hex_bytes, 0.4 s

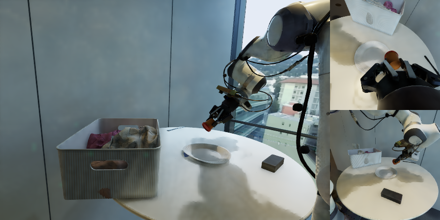R 249 201 834, -70 71 -10, -33 -19 92, 48. Camera 339, 0 16 99, 100 -3 0

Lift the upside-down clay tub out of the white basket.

5507C36E476C99A989E7E
